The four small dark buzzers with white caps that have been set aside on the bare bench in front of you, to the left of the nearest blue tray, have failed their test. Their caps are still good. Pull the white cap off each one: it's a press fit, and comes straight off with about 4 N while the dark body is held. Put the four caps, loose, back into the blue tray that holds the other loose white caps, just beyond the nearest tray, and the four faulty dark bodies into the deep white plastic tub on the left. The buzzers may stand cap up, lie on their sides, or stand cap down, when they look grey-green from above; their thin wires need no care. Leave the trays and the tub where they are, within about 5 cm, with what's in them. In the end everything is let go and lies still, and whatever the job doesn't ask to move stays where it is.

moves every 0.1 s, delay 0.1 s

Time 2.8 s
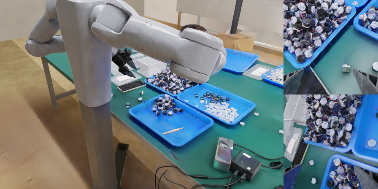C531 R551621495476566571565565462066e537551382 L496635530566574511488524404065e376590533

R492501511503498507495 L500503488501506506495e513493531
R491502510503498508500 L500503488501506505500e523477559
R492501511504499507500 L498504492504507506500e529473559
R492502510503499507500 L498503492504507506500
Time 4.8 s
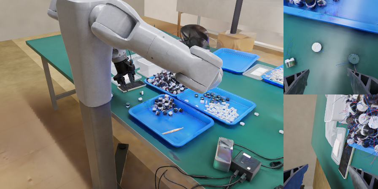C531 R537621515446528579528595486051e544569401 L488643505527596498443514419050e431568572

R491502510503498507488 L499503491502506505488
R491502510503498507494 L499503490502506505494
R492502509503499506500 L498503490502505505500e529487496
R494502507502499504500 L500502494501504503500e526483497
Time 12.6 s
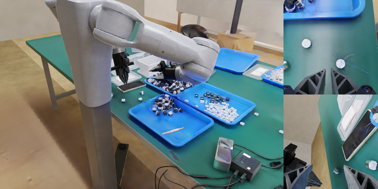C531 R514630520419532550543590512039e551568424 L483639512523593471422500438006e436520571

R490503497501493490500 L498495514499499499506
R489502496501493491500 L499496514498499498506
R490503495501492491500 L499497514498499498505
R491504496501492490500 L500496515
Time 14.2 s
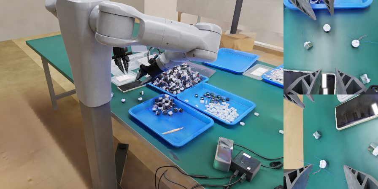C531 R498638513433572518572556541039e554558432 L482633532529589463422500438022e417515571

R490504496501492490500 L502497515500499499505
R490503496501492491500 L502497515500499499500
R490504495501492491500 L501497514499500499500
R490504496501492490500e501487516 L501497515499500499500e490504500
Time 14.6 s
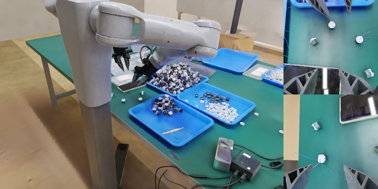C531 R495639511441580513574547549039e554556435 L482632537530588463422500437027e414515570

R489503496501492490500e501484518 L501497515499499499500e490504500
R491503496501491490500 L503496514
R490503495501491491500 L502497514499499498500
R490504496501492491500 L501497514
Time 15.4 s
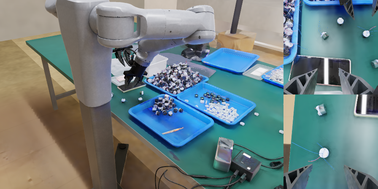C531 R487643507463593504571526565039e553548449 L483629547532586460422500437029e410516570

R490504496500492491500e492487526 L501497514499499499506
R489503496501492492500e490482527 L501497513
R495501498501493493500 L501498510
R495502498501494494500 L501498508499500499500
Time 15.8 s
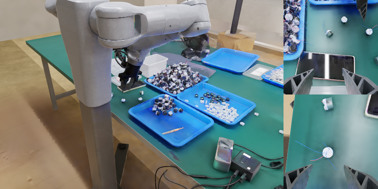C531 R483645506474597501566517573039e549544459 L483628552534585459422500437037e409517570

R496504498501495493500 L501498509
R494504496500494494500e486482525 L501499510
R495502498500496496500e486475523 L501499505499499499500
R502502500501495494500 L500499504e496504501
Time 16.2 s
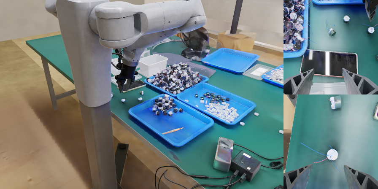C531 R481647505481598500563512577039e546540466 L484627555535584458422500437037e408517570

R499503499501495494500 L500499506
R498504498501495494500e485486520 L501499507
R496503498500495495500e482482522 L501499506
R501502500501495495500 L500500504499500500500
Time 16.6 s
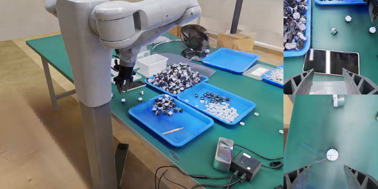C531 R480648504487599499560508580039e541536472 L484626557535583458423500437037e408518570

R500502501501497496500 L500500504
R500503500500498496500e486488514 L500500504
R499503500500497497500e483485516 L501499504
R503503502501496496500 L501499504499500499500
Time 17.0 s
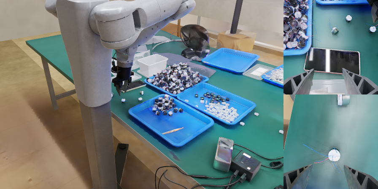C531 R480649504493600499556505583039e536532477 L484626559535583457423500437037e408518571

R502503501501497496500 L501499504
R501503501501497496500 L500500505
R500503500500497497500e485491512 L500500504
R501503500500498497500e485490511 L500500503
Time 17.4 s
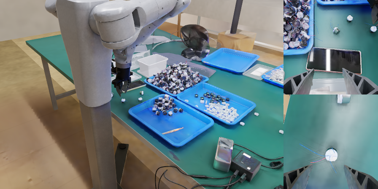C531 R479651504496600499554503584039e532530481 L484626561536583456422500437037e408518571

R503503501501498497500 L500499503
R502503501501498498500 L501499504499500499500
R501504501 L501499505
R501502501 L500500503
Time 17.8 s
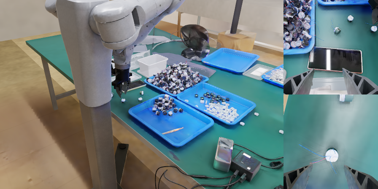C531 R480652504499600500551501586039e529529483 L484625562536582456422500437037e408518571

Re495497503
Re495496503
hold
hold
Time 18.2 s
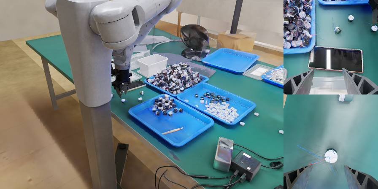C531 R480652504499600500551500586039e528528484 L484625562536582456422500437037e408519571

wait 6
R499503500
R499506501
R499505501
R500505501
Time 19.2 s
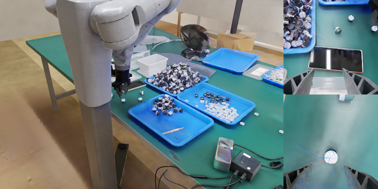C531 R480653504500600500551500586039e527529485 L484625562536582456422500437037e408519571

R500506502
R500506502
R500505502
R500505502
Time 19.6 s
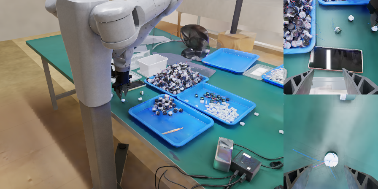C531 R480655504499600500551501586039e527531485 L484625562536582456422500437037e408519571

R500504502
R500504502
R500504502
R500504502
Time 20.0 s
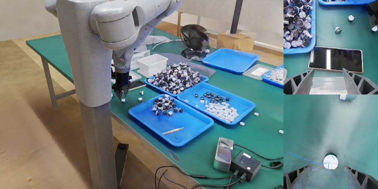C531 R480657504499600500551501586039e527532486 L484625562536582456422500437037e408519571

R500504502
R501505502
R501504501
R500504501
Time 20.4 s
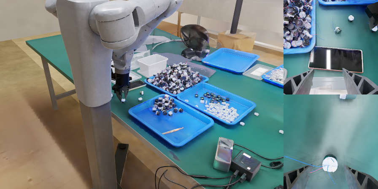C531 R480658504500600500551501586039e527533486 L484625562536582456422500437037e408519571

R500504501e503509499
R500505502e503509499
R500503502
R501501502500500499462
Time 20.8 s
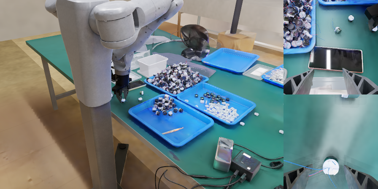C531 R480659504499600500551501586039e527535486 L484625562536582456422500437037e408519571

R501501501500500499462
R500501501501500500477
R500500501501500500484
R500500501500500500484
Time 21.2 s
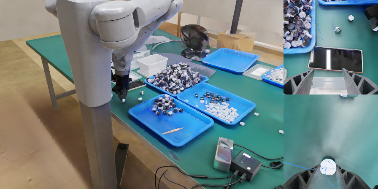C531 R480660504500600500551500586018e527535486 L484625562536582456422500437037e408519571

R500501501500501500484
hold
hold
hold
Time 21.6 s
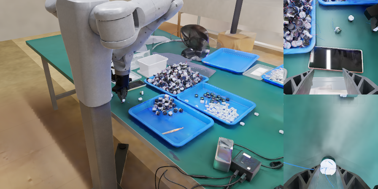C531 R480660504500600500551500586018e527535486 L484625562536582456422500437037e408519571

hold
R500497501
R500494501
R500489501500502503490
R501487501500505506490
R503486503500509510490
R503486504500511512490
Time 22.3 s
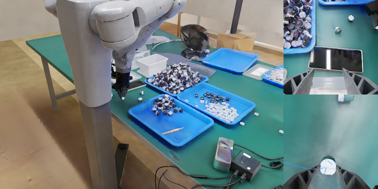C531 R479655504491600499557506582018e532533482 L484625562536582456422500437037e408519571

R506487506500511513490
R506488506499511513490
R509490508499512512490
R510491510500512512490
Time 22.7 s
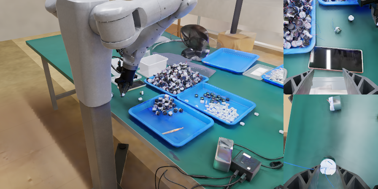C531 R480650506472596500566519573018e539531473 L484625562536582456422500437037e408519571

R510492509500511511490
R510493509499511511490
R509493509499511512490
R510493509500511512490
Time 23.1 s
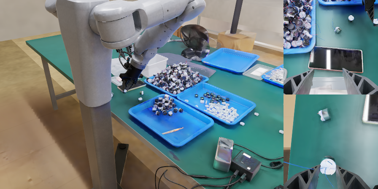C531 R483647510456590505572532562018e545533465 L484625562536582456422500437037e408519571

R510493508500511511490
R510493508499511511490
R509493508499510512490
R509494509499510512490
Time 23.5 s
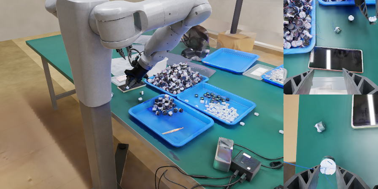C531 R485643513442581511573545551018e549536458 L484625562536582456422500437037e408519571

R509494508499511511490
R509493508499511511490e508514481
R509492509500510512490e507515482
R509493509500511512490
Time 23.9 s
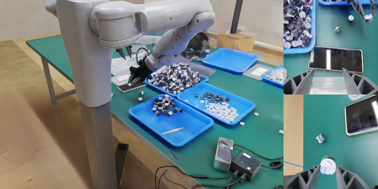C531 R488641516433572517571556542018e551540453 L484625562536582456422500437037e408519571

R509493509499511511490 L502500497497500498500
R508492509499510512490 L504500495495500496500
R509492509500510512490 L505500493493499495500
R509494508499510511490 L507499491491499493500
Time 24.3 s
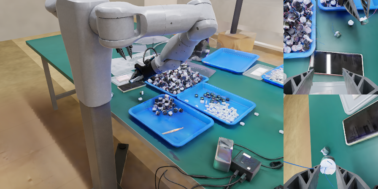C531 R491637520424558528565570530018e553545448 L486625560541577450423500437037e408521572

R509493508499510511490 L508500490490500492500
R509493509499510512490 L507501490490500493500
R509493508499511512490 L507501491490500493500
R509493508499511512490 L507500491490500493500
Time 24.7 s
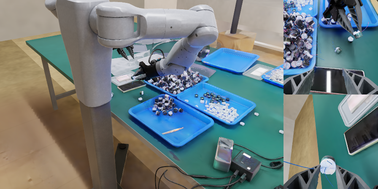C531 R494634523420545539555581519018e554550444 L490624556549563440422500437037e408527573

R508493508500510512490 L506501491490500493500
R509494508500510511490 L506501490490500493500
R508493508499510511490 L507501490491500493500
R509492508499510512490 L507501490491500493500e505519503
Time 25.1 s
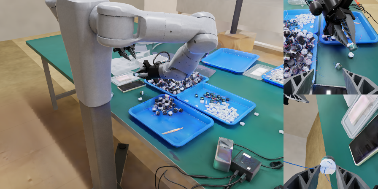C531 R497631527420532550543590511018e554554441 L493623552556547432423501437037e411533575

R509493507499510512490 L507501490490500493500e505521503
R509494507499510511490 L507501490490500492500
R508493507499509512490 L506502489490500493500
R508493507499510512490 L507502489490500493500
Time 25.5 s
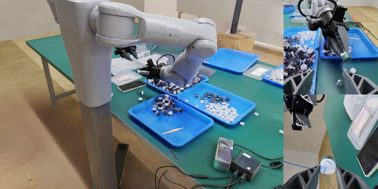C531 R500627530423519561527596505018e553559438 L496622548561530426423501436037e414541576

R508494507499510511490e498513489 L507502490491500493500
R507494506500509510490 L506502490492501494500e502525499
R505496504500506507490 L503502493494501496500e496522498
R505496503500505507490 L504502495494499496500
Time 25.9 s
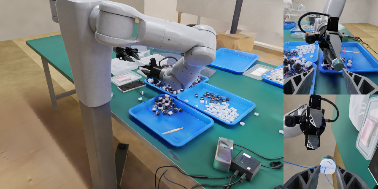C531 R503625533429509570514599502018e553563435 L499622544562516423422500437037e417548576

R506494505500506507490 L505501494494499495500
R505496504499506507490 L504501492494500496500
R503497503499504504490 L503501495496501498500e496516497
R502498502500502503490 L503502496497501498500e494516497
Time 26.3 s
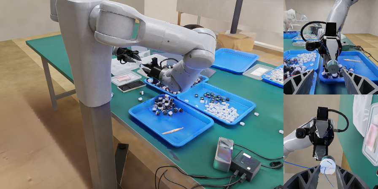C531 R504623535433504574506600500018e552565434 L500622542563507423423500437037e417553576

R503497502500503503490 L504500497497499497500
R503498502500503504490 L503501495497500498500
R502498502500502503490 L503500495497500498500
R502498502500502502490 L503500496e496511497
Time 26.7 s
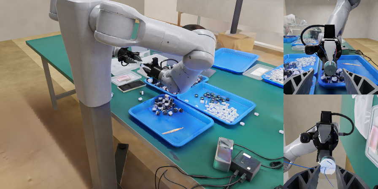C531 R505623536436501577502600500018e552565433 L501622541563501423423500437037e417558575

R501498501 L502501496e493510497
L503499498
L503500496
L503500496
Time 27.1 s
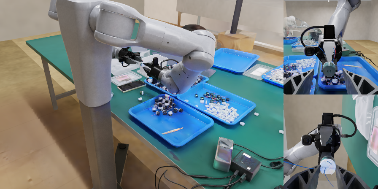C531 R505622536437500578500600500018e552566433 L503622540564500423423500436037e415561574

L503500495
L503500495e494508497
L502500496e493509497
L502499498
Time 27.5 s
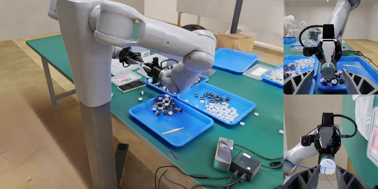C531 R506622536437500578500600500018e552566433 L504622539563500423423500437037e415562574

L502500496
L502500495
L502500495
L502500497e498506498
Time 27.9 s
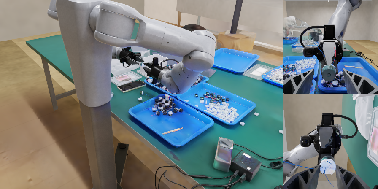C531 R506622536437500578500600500018e552566433 L504622538564500423423500436037e414563573

L501500498e497506498
hold
hold
hold
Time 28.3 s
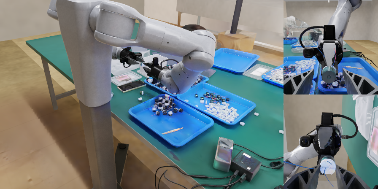C531 R506622536437500578500600500018e552566433 L504622537564500423423500436037e413564573

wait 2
L501500499
L501500499
L501500499500500500463
L501500499500500500463
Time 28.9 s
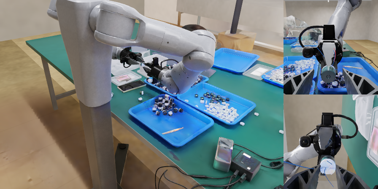C531 R506622536437500578500600500018e552566433 L505622537563500423423500437022e413564573

L501500499500500500477
L500500500500500500483
L500500500499500500483
L500500500500500500483
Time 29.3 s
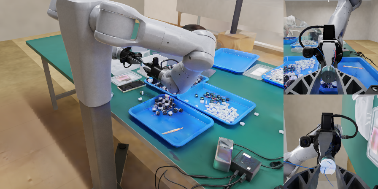C531 R506622536437500578500600500018e552566433 L505622537564500423423500436018e413564573

R501500499 L499500501
R502500498 L498500502
R502500497 L497500503
R503500497 L498500504e494506497
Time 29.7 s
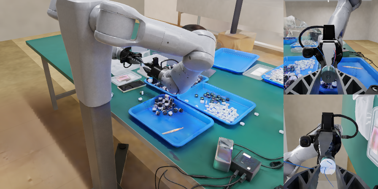C531 R505622536437500577500600500018e552566433 L505622537563500422422500437018e413565573

R504501496 L497501505e493507497
R505502496 L496502507
R504502495 L496502506
R504501496 L498501505
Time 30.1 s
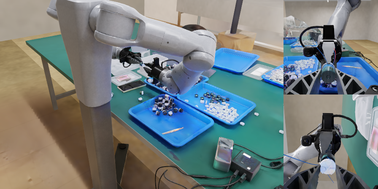C531 R507622534437500578500600500018e552565432 L504622538563500422422500437018e411566572

R503501498 L499500504
R501500499 L499500502
hold
hold
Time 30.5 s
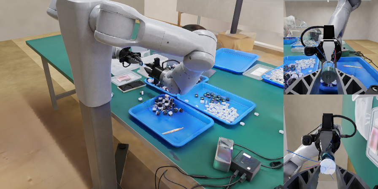C531 R507622534437500578500600500018e552565431 L503622539563500423423500437018e411565572

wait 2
R505502496498498497490 L498501506503500503490
R509503492496497493490 L495502511506500505490
R514504494496497491490 L499501514508500505490
R514504495496497492490 L503501514508500506490
R513505497496497493490 L505500512507500505490
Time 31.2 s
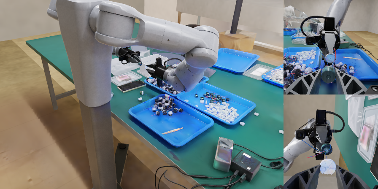C531 R511624531434511574511599495018e553561430 L503623544563513423423499437018e409562573

R513506497496497492490 L505501511506500504490
R514507497496497492490 L505502511507500505490
R513505497497498493490 L506502512507500505490
R513506497496498492490 L506501512506500504490
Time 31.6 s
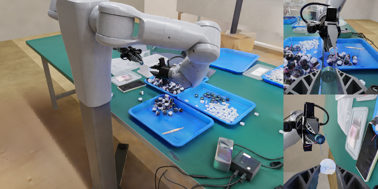C531 R515626530432521571520598490018e554557430 L504624548561524425423500437018e409559574

R513506496496497492490 L506503512507500505490
R513505497497497493490 L506502511507500505490
R513506497496497493490 L507501511506500505490
R512506497496497492490 L507502512507500505490e503499501
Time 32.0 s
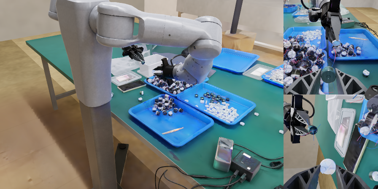C531 R520629528432532566530594486018e555554430 L506625552559535427423499437018e410557574

R512505498497497492490 L507502512507500504490e502500500
R512506497496497492490 L507501512506500504490
R512506497495497492490 L506503512507500505490
R511505498496497493490 L507500511506500504490
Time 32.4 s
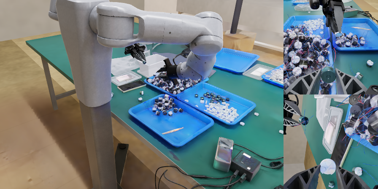C531 R525632526434544560542589481018e555550431 L509627558556547432423500437018e412556575

R511505498497497493490 L507501511506500505490
R512506497496496492490 L506503512507500506490
R511505498496497493490 L506501511507500504490
R512505499497497493490e500498502 L507501512507500504490
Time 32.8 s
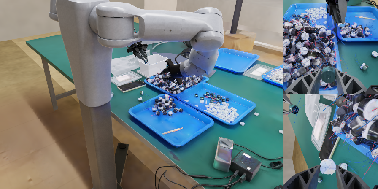C531 R530634524436554555552583479018e555548433 L511628562552557437423500436018e415554575

R512507497496496492490e500498502 L507502513507500505490
R512505499497497493490 L506502511506501505490
R511504498497497493490 L506502511506501505490
R512506497496497492490 L507502513507500505490
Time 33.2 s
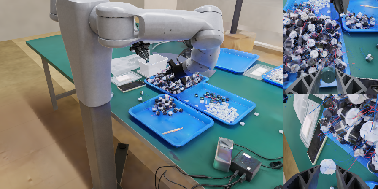C531 R534636523439562549560577478018e555547434 L513629566548565441423499436018e418553576

R511506498496497493490 L506501512507500505490
R511505498496497493490 L506502511507500505490
R512506497496496492490 L506502512507500505490
R511505498497497492490 L506502511506500505490
